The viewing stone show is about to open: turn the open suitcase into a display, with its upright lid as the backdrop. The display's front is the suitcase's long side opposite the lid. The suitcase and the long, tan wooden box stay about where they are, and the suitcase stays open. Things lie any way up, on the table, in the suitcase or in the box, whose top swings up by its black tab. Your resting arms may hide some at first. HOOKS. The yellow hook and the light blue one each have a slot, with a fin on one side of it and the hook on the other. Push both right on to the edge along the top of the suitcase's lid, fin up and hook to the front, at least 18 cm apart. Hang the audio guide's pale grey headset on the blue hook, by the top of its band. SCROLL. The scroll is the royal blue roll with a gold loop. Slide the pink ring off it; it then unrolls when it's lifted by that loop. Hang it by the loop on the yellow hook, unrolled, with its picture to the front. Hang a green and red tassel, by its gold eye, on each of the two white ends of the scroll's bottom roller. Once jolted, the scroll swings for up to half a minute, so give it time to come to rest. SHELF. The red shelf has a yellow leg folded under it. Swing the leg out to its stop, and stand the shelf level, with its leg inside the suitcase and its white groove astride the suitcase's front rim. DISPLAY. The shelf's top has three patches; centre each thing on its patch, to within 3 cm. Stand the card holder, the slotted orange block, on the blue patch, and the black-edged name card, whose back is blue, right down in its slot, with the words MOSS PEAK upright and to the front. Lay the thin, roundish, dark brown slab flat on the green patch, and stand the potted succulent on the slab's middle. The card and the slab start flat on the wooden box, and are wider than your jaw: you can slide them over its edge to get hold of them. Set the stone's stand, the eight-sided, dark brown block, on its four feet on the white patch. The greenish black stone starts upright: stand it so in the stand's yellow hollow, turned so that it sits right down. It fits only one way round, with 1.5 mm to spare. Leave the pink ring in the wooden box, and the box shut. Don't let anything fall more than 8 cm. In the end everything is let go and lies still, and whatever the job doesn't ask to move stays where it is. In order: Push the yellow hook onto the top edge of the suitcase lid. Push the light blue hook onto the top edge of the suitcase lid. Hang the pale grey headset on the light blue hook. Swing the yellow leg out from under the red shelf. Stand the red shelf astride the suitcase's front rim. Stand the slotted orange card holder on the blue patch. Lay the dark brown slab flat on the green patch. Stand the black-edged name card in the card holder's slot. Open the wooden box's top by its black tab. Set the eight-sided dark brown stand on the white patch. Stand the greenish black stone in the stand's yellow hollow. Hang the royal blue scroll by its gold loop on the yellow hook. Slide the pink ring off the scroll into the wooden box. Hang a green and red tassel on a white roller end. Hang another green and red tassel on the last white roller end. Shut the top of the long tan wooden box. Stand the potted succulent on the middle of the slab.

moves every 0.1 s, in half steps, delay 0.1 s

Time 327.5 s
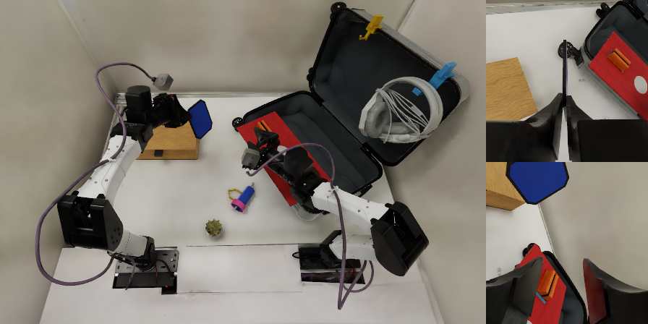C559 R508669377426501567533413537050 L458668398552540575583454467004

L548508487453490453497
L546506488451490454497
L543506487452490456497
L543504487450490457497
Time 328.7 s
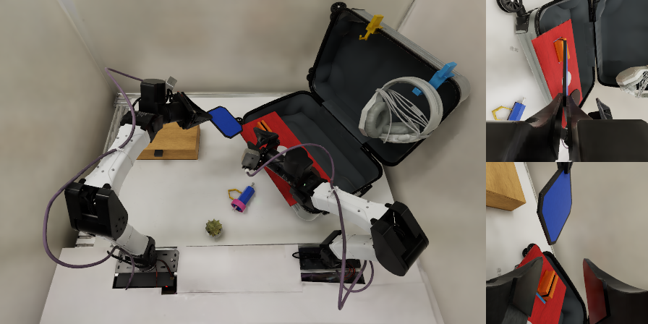C559 R507669377426501567533413537050 L474664393565546560548414514004

L519510494471496482497
L519512494472496484497
L519512496472496484497
L520510495470496483497
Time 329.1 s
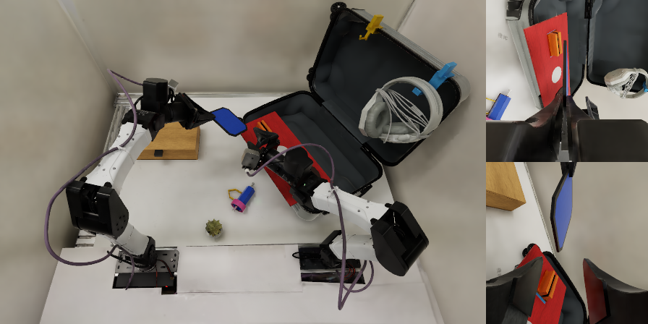C559 R507669377426501567533413537050 L477664392568547557541412524004

L521508497470496483497
L517510497474496487497
L512512498481498490497
L506514499485500494497
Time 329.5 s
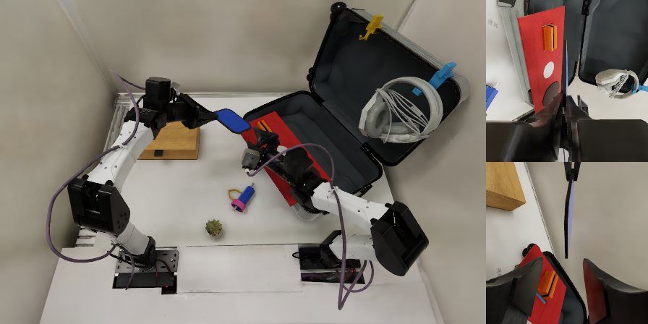C559 R507669377426501567533413537050 L479663391569548554535412533004

L504514500489500497497
L504516500492500498497
L504516500492500498497
L503514501492500498497
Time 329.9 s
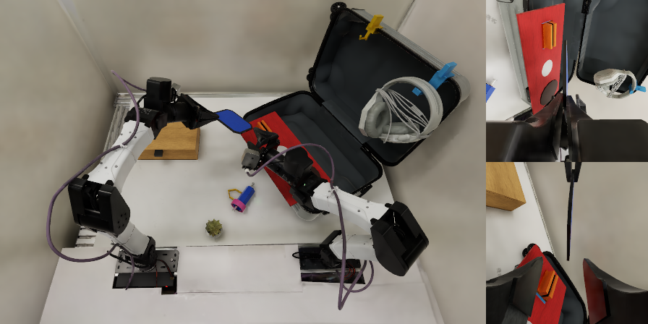C559 R507669377426501567533413537050 L480663391570548553534413534004

L503514501495502498497
L502510499
L501504497
hold
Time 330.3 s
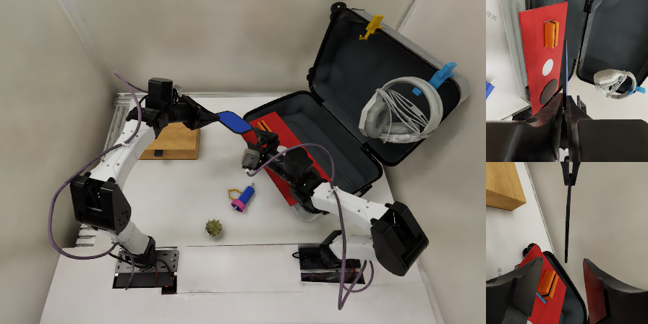C559 R507670377426501567533413537050 L480665391570549551534413536004

hold
hold
R493496499497508499500
R487490501496514498500
R477484504495520496500
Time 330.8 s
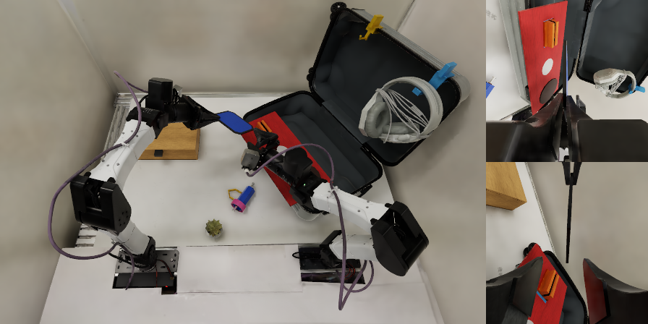C559 R506671375426503567532413538050 L480665391571549551534413536004

R475472517495526496500
R477466532499526498500
R480478539497522499500
R489490538497516499500
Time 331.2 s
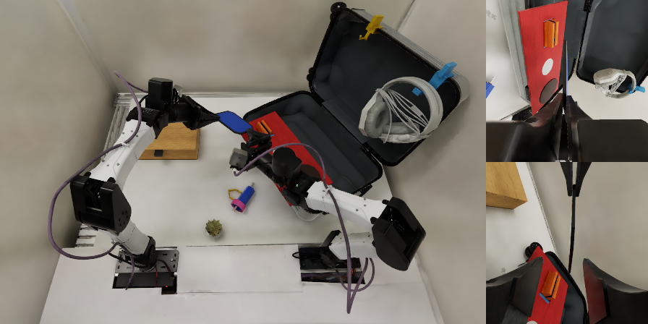C559 R502668376432506573533413537050 L480665391571549551534413536004

R492492534498510501500
R487482530502506503500
R486478528503504505500
R485474531503504505500
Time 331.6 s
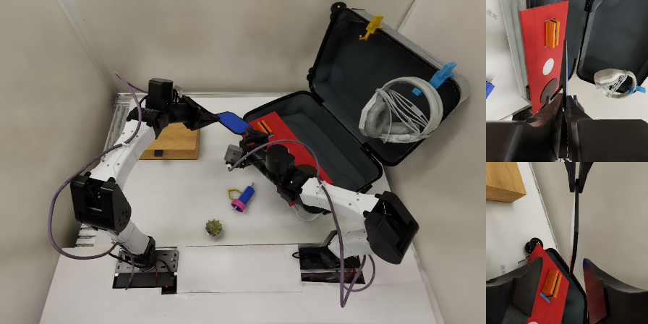C559 R500671379435509575531413538050 L480665391571549551534413537004

R486472533504504507500
R490470527504504507500
R492472523504504507500
R496472518504504507500
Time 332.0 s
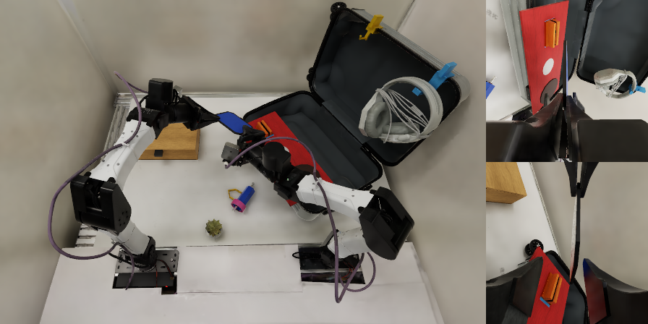C559 R499671380435510575531413538050 L480665391571549551534413537004

R496472518505504509500
R496472518504504507500
R496472518504504507500
R497474515504502507500
R501482511503502505500
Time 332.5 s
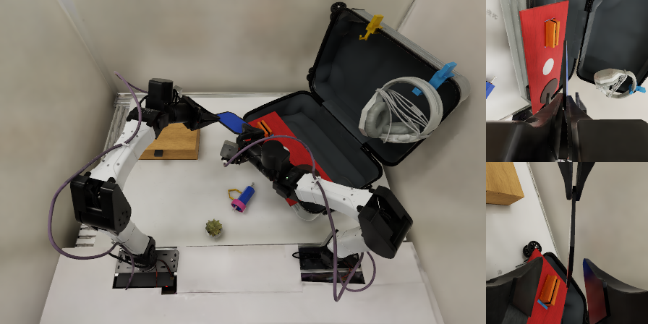C559 R498669382435508576532413537050 L480665391571549551534413537004

R504492507
R500496504
R498496501
R498496501
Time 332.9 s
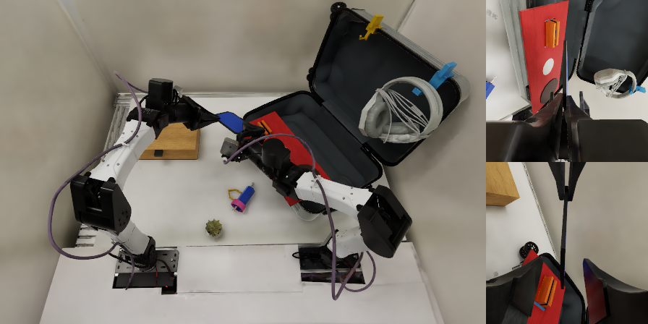C559 R498668382436507576533413536050 L480665391571549551534413537004

R500496500
hold
hold
R499498498500500500460
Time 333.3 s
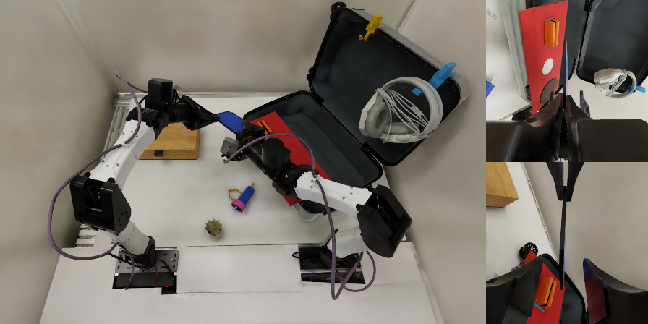C559 R499668383436506576534413536050 L480665391571549551534413537004

R499500498500500500460
R499498498500500500461
R499500498500500500487
R499500498500500500495
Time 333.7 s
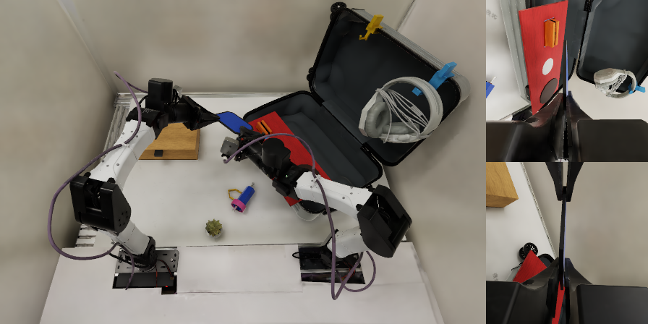C559 R498668383436506576534413536004 L480665391571549551534413536004

hold
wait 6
L500502500498500501520
L500502500498500501520
L500502500498500501518
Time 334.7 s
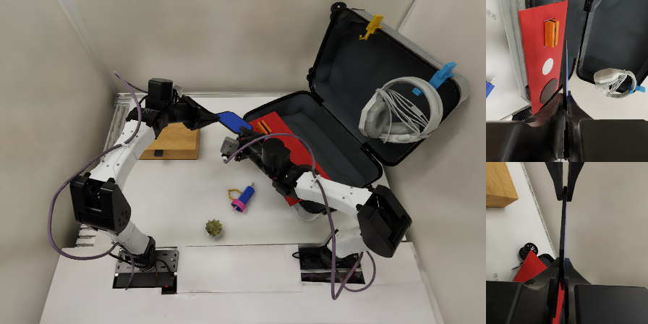C559 R499668383436506577535413536004 L480665391571549551534413537022

hold
hold
hold
L500498504
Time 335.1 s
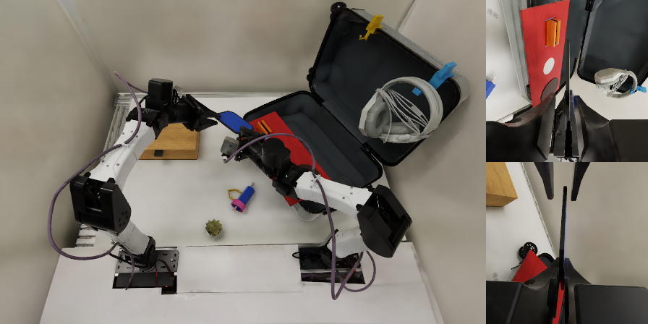C559 R499668383436506577535413536004 L480665391571550551534414537023

L480486493
L461472480502498499500
L445460467
L435446459
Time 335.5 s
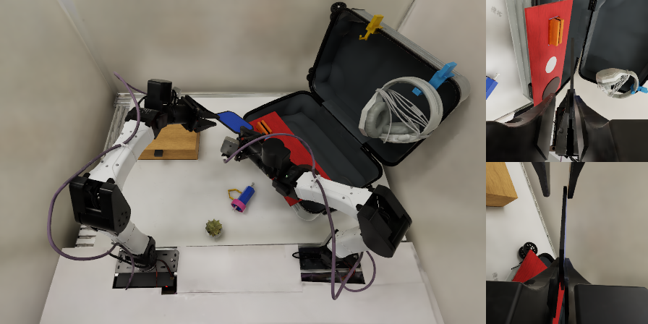C559 R499668383436506577535413536004 L477664389570551551534414539023

L433456455510500506500
L437474458512502514500
R506500506496500505497 L430492457518504524500
R513500511490502510497 L421502458519504530500
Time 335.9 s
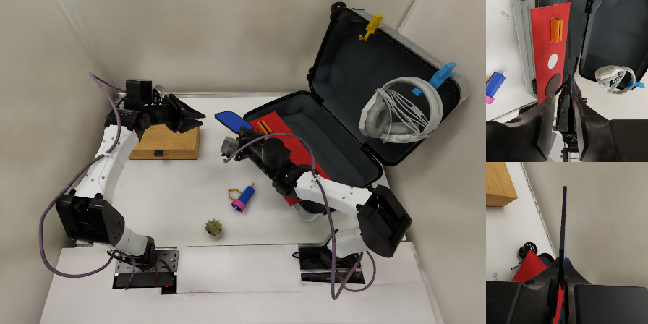C559 R499668383436506577535413536004 L467658383567550555538414533023

R513500511489502513497 L428506462518504529500
R522500519481504520497 L426514459519504533500
R529500523474506526497 L423524457516504537500
R526498522475504525497 L431530463513502534500
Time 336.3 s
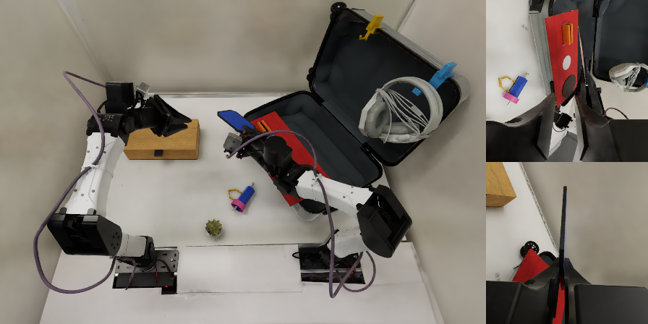C559 R502667386438506578542418539004 L456657378561552560550416522023

R531500522472504527497 L424532463512500537500
R530506517468504529497 L422534459512500541500
R527506512471504526497 L430534466509498536500
R530502513470504528497 L425534462508498539500
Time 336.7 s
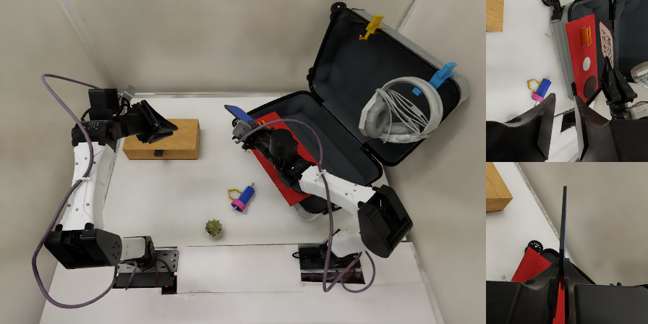C559 R507667391441507580554429546004 L445658372551556565564424515023

R532500512468504532497 L424536458508500542500
R528498509472504527497 L433536467505500536500
R533498509470506528497 L429536460505500541500
R532500507469506531497 L429538455504500544500
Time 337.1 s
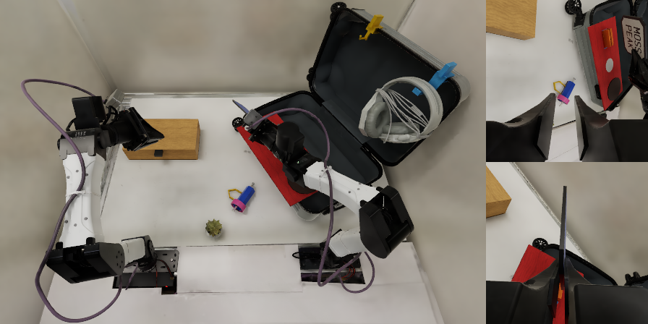C559 R511667394443509582564442551004 L437660366542560569576435510023

R528500505474504526497 L437534462500500537500
R534500508471506530497 L431534456500500541500
R533500506470506533497 L428534454500500544500
R527498503474504526497 L439534461497500536500
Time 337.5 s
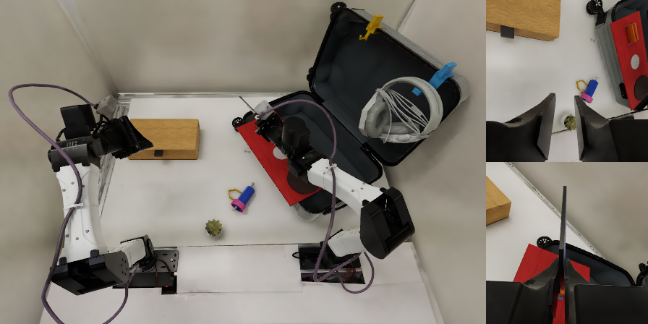C559 R516667397445511583573458553004 L427662360530564571587451508023

R532496505473506529497 L435534454495500540500
R533496502470506533497 L433534451493502545500
R528498500475506528497 L443534461493500536500
R533500502473508529497 L438534452490500540500
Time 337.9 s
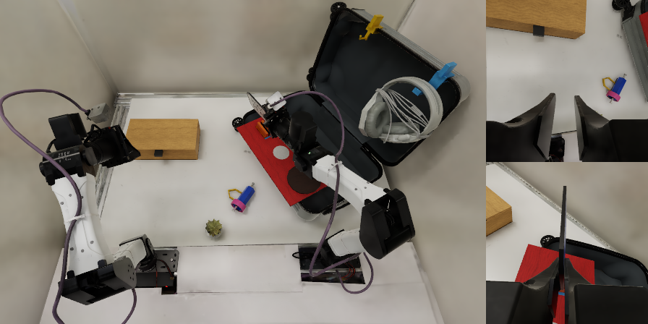C559 R522667399448512585581474553004 L419664353517567572595468507023

R530502499472508532497 L438532448489502541500
R527502499476506527497 L444530458489500534500
R523508496481504522497 L448530456486500533500
R512512493484502516497 L455530461487502530500
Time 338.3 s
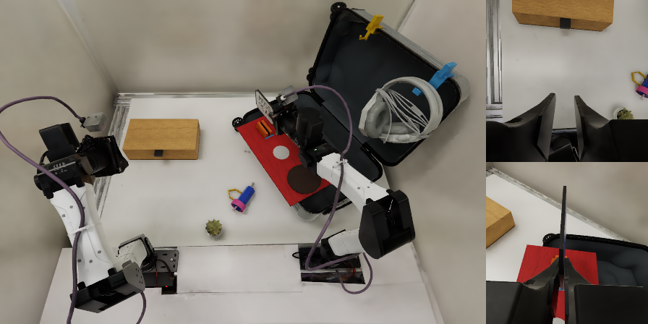C559 R526668401451514586585489551004 L412665347506569572599485506023

R509516492487500514497 L455530461486500528500
R512518493488500511497 L460526465487500526500
R510526494489500509497 L471522477488500516500
R509534492491500505497 L479520487489498509500
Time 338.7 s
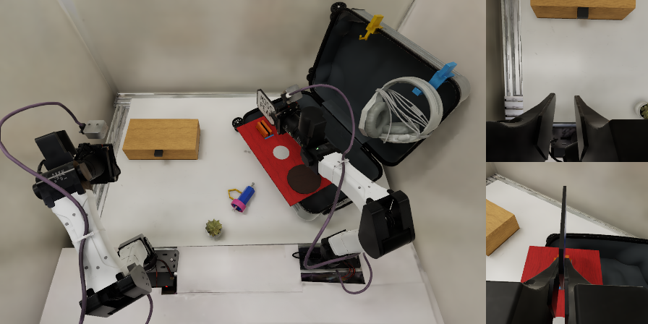C559 R527668401451514586586496550004 L407666342498571570600499504023

R504540491492500502497 L484520493490496503500
R504544491492500502497 L488518495491496500500
R505546493492500502497 L489518497493496499500
R505544493492500502497 L490518499493496499500
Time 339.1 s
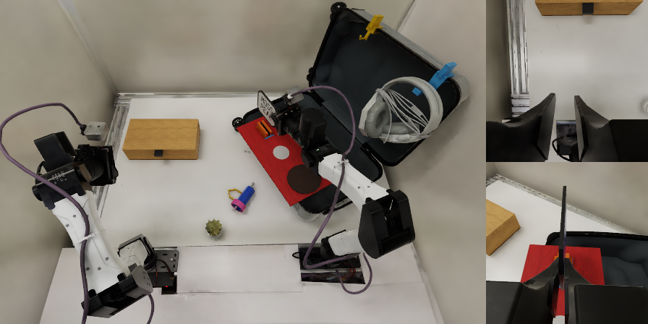C559 R527670401450514586586497550004 L407667341497572569600501504023

R506544494494500501497 L492516498495496498500
R504540495494500501497 L493510499495496498500
R504536495493500499497 L496504500
R504534495493500499497
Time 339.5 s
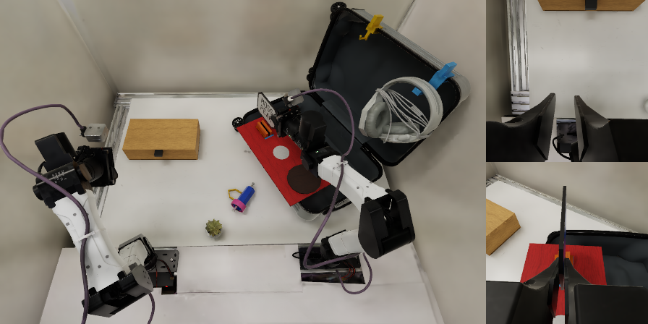C559 R527671401450513586586498550004 L406669341496574567600501505023

R504536495491500500497
R504536495491500500497
R504536495491500500497 L503496501
R505534497492500498497 L503496501
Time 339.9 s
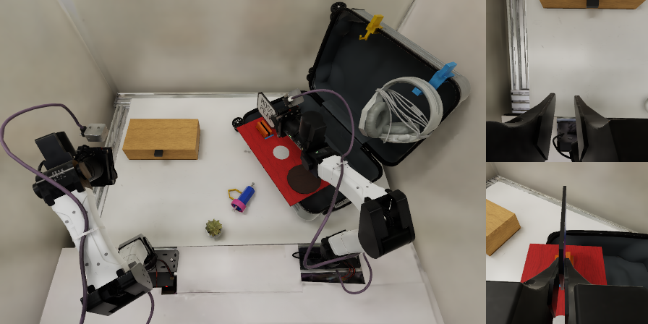C559 R527672400450514586586499550004 L405669341496575566600501506023

R503522498 L503496501
R502512499 L503496501
R500506500 L503496501
R500506500 L503496501
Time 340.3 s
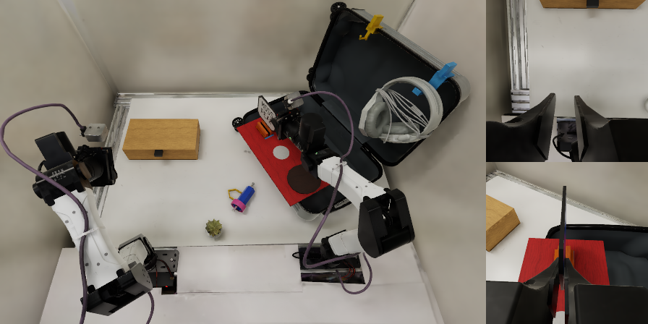C559 R528675400450516585586499550004 L405669341496575566600501506023

R500504500
hold
hold
hold
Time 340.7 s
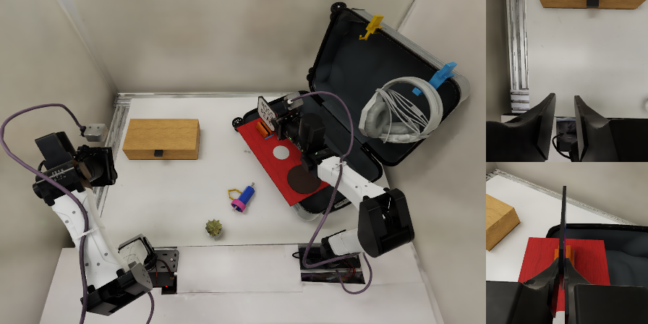C559 R528675400450516585586499550004 L405669341496575566600500506023

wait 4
R502506499
R501510497
R502516496
R502516496
R502510499
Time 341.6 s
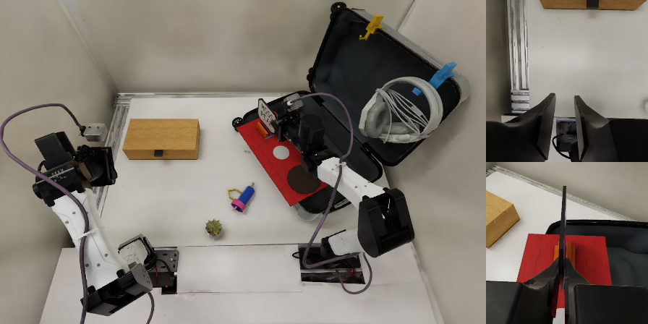C559 R528678399451519585586500550003 L405669341495574567600500506023

R501504502
R499502503506498503497
R499502503506498503497
R498504501506498503497
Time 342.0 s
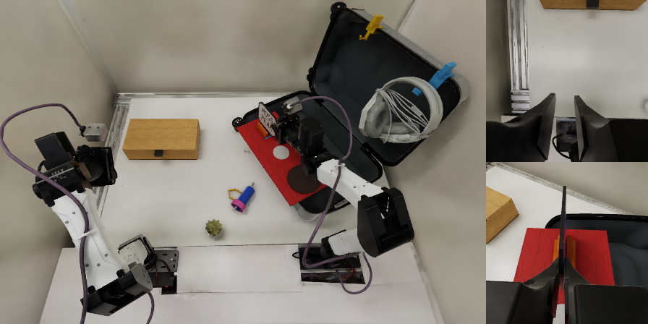C559 R529681399451519585586500550003 L405669341495574567600500506023

R498502501506498503497
R498500501506498503497
R498500501506498503497
R498502501506498503497
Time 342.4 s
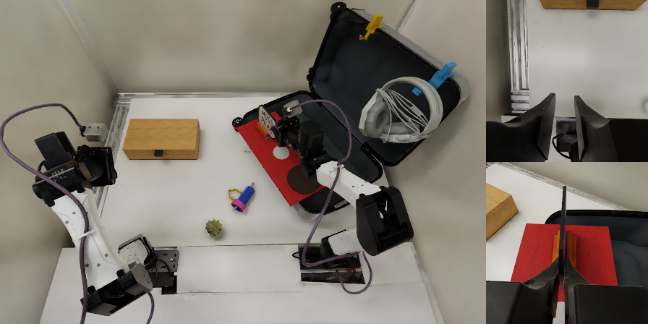C559 R529684398450519584586500551003 L405669341495574567600500506023

R498502501506498503497
R498502501505498502497
R500508500
R500510500
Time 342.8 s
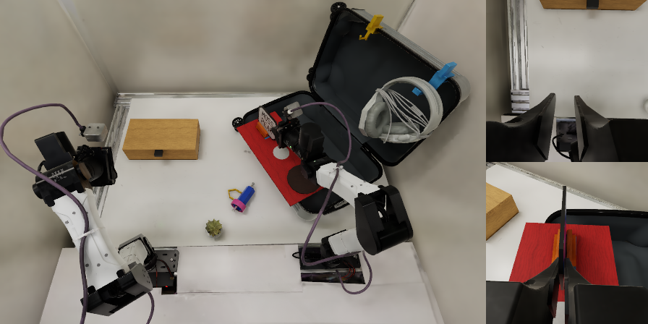C559 R529684398449518584586500551003 L405669341495574567600500506023

R500514500
R501520497
R501522497
R502528496
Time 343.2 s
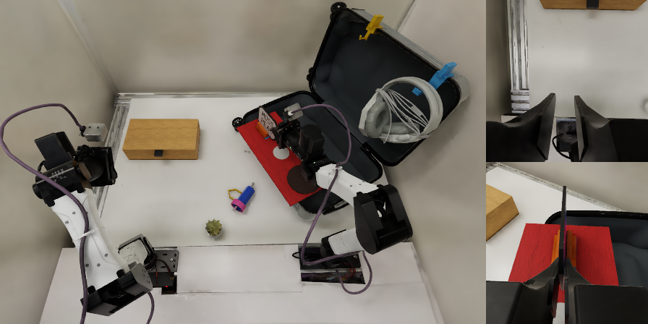C559 R529685398449515585586500552003 L405669341495574567600500506023

R502532496
R502536496
R502536496494498497497
R502534496492498498497
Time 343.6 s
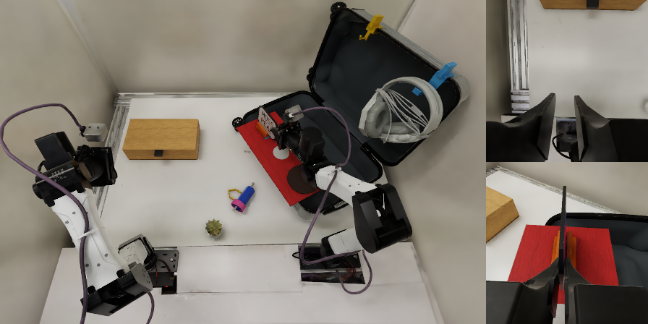C559 R529685398449512585585499552003 L405669341495574567600500506023

R502534495491500496497
R502534495491500496497
R502534495490500494497
R502534495490500494497
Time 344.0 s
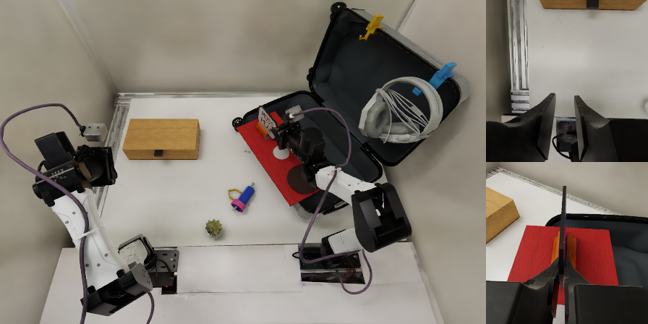C559 R529685398448511585585499552003 L405669341495574567600500506023

R500500500500500500497
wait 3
R500500500500500500527 L503516521501502497506
R500500500500500500527 L506534543499504494506
R506496490500500500523 L509552564498506492514
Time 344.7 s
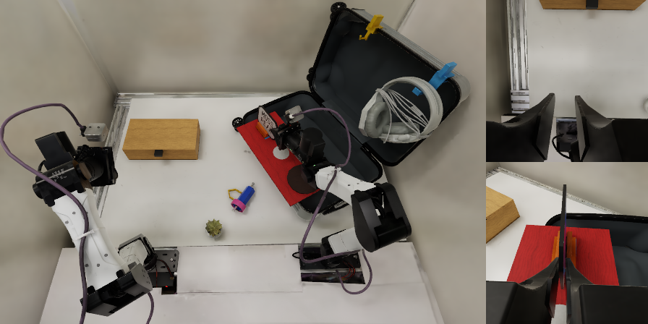C559 R529688398448515584585500552028 L407669342497574567600500504028

R511470482508500502500 L506568575498502492511
R515452478512500505500 L501570580498500492507
R521434472515500506500 L502568581502498495511
R521416472517500506500 L505562582505496497510
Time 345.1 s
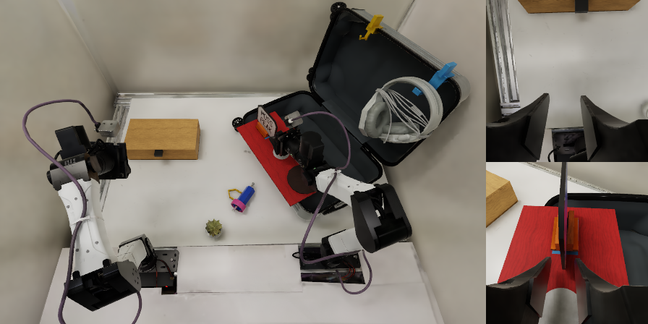C559 R531692394449519584585501552029 L409680352504577563600495499041

R520414470517500506500 L506560579506496499508
R516404472515498506500 L510564579507496501511
R514398476512498505500 L512566578509494500510
R512392481510500506500 L513566575510494501507
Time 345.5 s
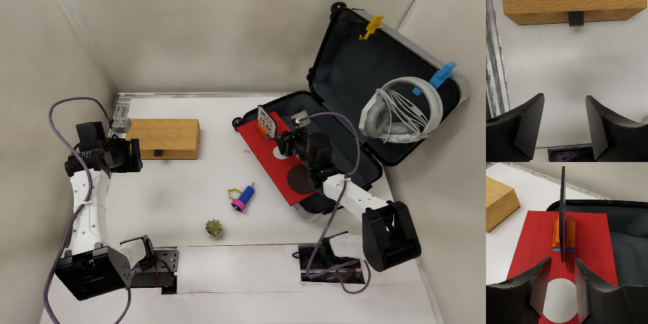C559 R535685390449518584586501551029 L412689362505577564600495498058

R520372482510502506500 L513566575511492503500
R530358481509504508500 L516566576512492505500
R538358474508506509500 L516566573512492505500
R543376466501508506500 L516570569515492506500
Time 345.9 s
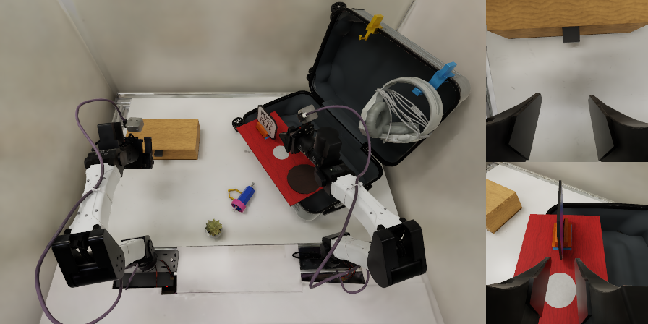C559 R539673388451518586587502549029 L417699371505576565600496498058

R545402461494508506500 L515570567516490507500
R547420457489510504500 L514570566516490507500
R558434449482514501500 L506546552515490506500
R564440438478516498500 L496522534514490504500
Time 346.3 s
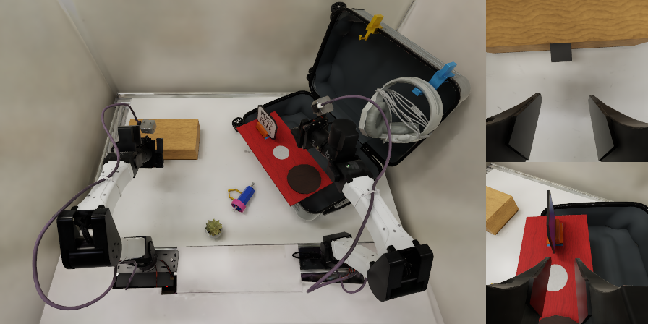C559 R547666383457526586590505543029 L421710379502575567600499498058

R554444444483514498500 L490504519513492502500
R554454437482516496500 L490502510508494502500
R554464433480516493500 L493508504504496500500
R552466438483516494500 L493510499
